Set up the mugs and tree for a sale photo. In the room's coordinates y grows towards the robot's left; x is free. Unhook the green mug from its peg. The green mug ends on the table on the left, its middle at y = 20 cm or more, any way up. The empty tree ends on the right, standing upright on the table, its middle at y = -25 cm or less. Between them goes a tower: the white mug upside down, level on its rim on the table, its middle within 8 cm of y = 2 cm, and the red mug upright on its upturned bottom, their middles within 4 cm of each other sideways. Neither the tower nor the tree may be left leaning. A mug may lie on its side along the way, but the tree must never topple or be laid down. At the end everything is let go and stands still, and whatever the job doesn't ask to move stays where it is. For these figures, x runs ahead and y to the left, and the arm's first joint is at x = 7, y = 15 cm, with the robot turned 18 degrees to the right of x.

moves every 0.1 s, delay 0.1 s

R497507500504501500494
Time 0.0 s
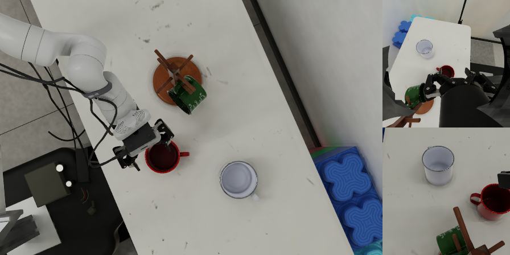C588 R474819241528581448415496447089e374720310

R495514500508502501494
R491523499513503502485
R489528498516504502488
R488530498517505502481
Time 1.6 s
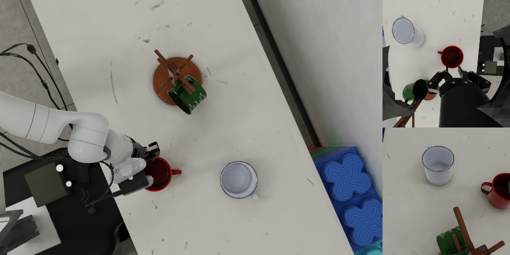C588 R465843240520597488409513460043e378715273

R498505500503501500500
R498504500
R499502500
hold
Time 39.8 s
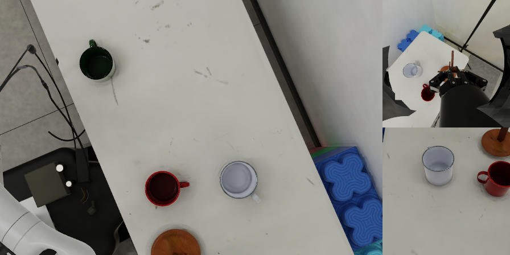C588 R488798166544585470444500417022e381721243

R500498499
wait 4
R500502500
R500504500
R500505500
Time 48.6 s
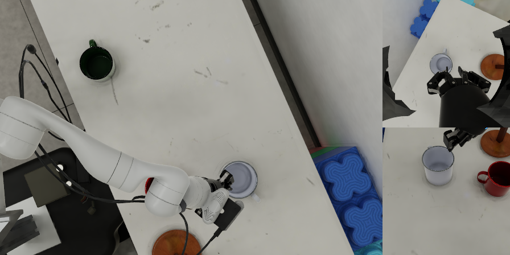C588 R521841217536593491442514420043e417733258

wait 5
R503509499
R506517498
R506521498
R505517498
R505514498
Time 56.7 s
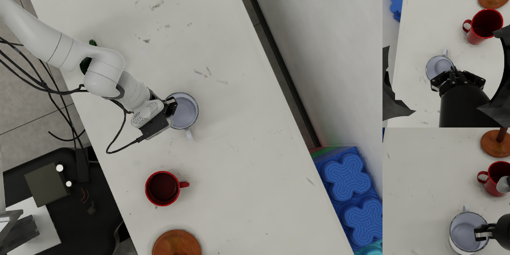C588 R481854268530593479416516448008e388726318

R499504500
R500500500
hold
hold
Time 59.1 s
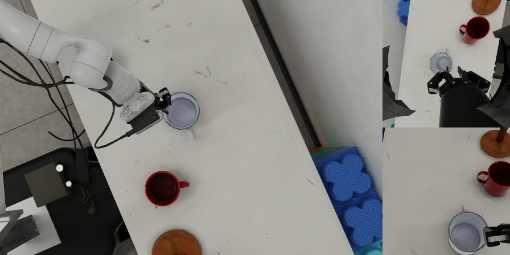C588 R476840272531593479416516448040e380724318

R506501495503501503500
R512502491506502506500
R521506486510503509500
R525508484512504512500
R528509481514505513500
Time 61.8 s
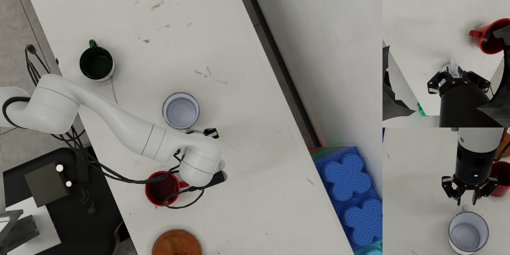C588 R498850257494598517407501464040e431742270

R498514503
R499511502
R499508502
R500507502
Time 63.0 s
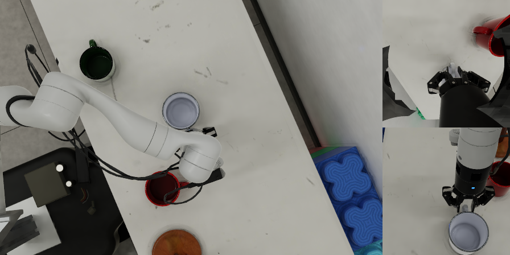C588 R497859258494598517406500465026e432743272

R500500500500500500475
R500500500500500500488
R500500500500500500488
R500500500500500500488
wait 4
R499492502495500498490
R498485505491500496490
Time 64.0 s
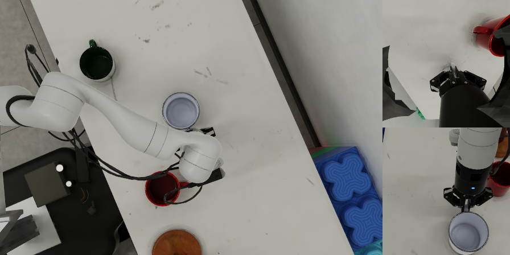C588 R497858258494599515406500465014e430741276

R497475509486499494490
R497469511483500493490
R497468509482501493490
R497471505481502493490
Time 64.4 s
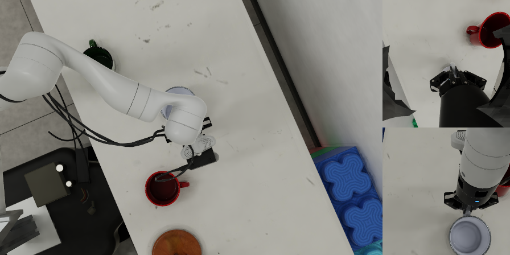C588 R495848262503600493406500466014e421736296

R498476499481503493490
R500479498482504493490
R501483495482505494490
R502485494482506495490
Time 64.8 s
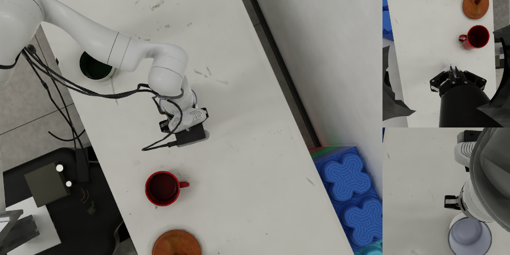C588 R495840261510594466404500473014e413739319

R503487493482506495490
R504489493481506496490
R506490493481506497490
R508492493482506497490
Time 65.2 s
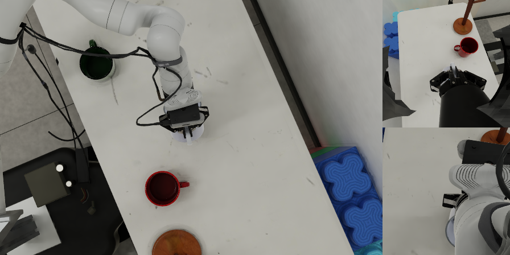C588 R496836258510581442401500483014e412750337

R509494493482507498490
R509495494482507498490
R511497496481506499490
R511498497481506500490
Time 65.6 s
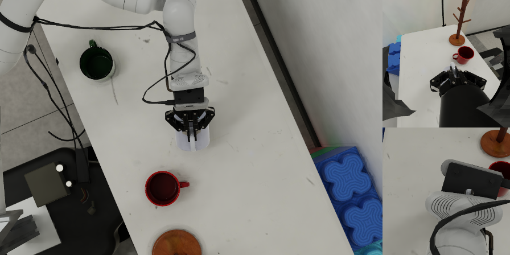C588 R500833255504560420400501496014e420770347

R512502499481506500490
R512504500481505501490
R511506502484504502490
R508507503488503501490
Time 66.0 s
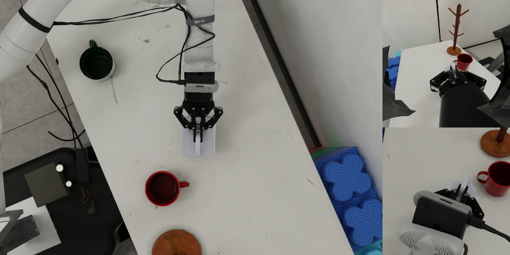C588 R504835255497540408400501503014e428786349

R506506501491502501490
R505503501492501501490
R503500500495501500490
R502500500496501500490
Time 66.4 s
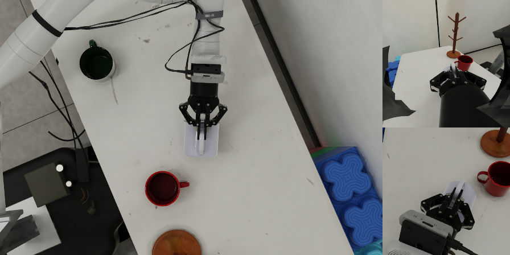C588 R505838256495532405400500505014e432795349

R503499500495501500490
R503500500494501500490
R503501501494501500490
R502499500496500500490
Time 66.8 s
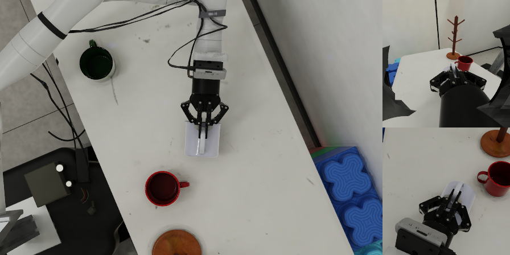C588 R506839257494525403400500507014e434800348

R501498499
R500495499
R501495499
R501495499
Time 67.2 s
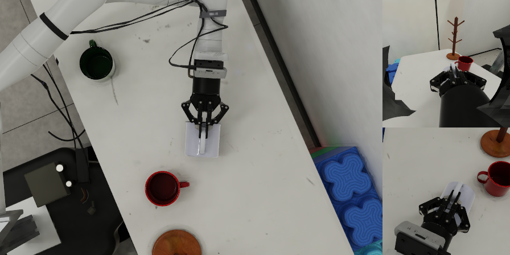C588 R506839257494525403400500506014e435801348

R501495499
R500496500
R500497500
hold
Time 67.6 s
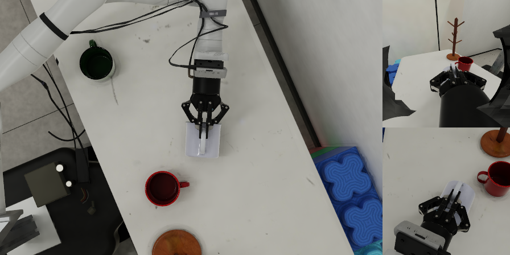C588 R506838257494524403400500506014e435801348

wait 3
R500502500
R500504500
R500506500
R500506500
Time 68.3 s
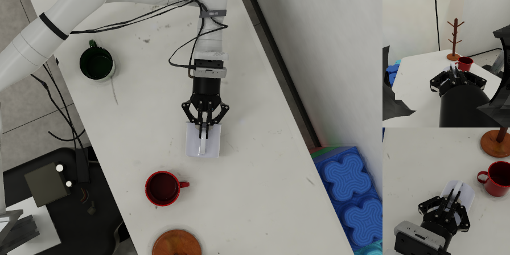C588 R506839257494524403400501506014e435802348

R500506500
R500507500
R500506500
R500505500
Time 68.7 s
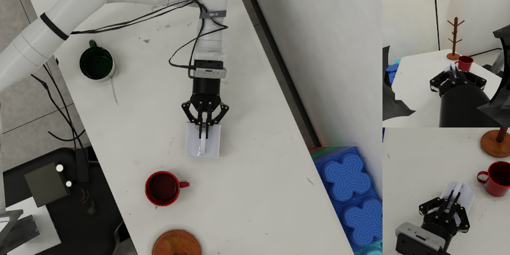C588 R506841257494524403400501506014e435803348

R500505500
R500506500
R500506500
R500507500
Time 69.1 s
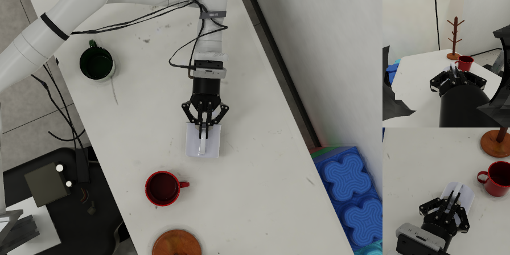C588 R506841256494523403400501506014e435803348

R500508500
R500508500
R500508500
R500508500
R499507500
R499507501
R500507501
R499506501
R500500500500500500490
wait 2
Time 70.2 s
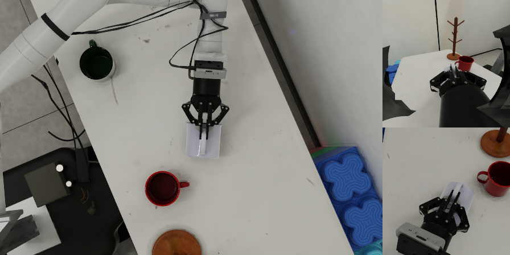C588 R506841256494523403400502506014e435803348

hold
R499501500500500500514
R499501500500500500510
R500501501500500500507
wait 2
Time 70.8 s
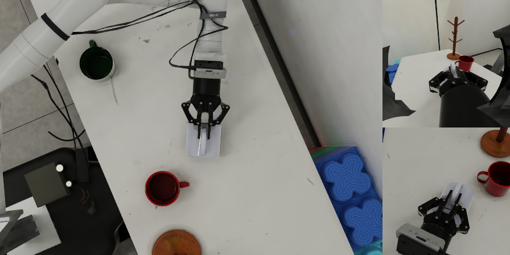C588 R506842256494523403400501506023e435803348

hold
R500500498504500500500
R500500498509500500500
R500497496514500499500
R500496495517500498500
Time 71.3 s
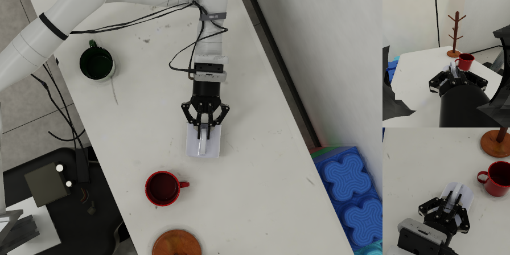C588 R506843256495535406400500506023e435796346

R500494495518501498500
R500494495518501498500
R501496494518501498500
R501496495519501498500
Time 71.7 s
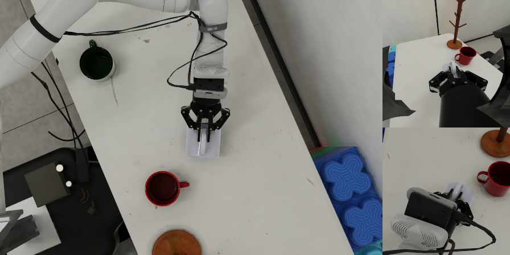C588 R506843254495561421400499506023e434778339

R501496495519500498500
R500496495518500498500
R499497495518501498500
R500498495519501498500
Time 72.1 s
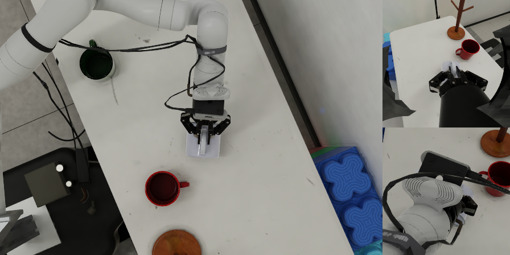C588 R506843253496580440400499506023e433763326

R500498495519501498500
R500498495519501498500
R500499495519500498500
R500499495519501499500
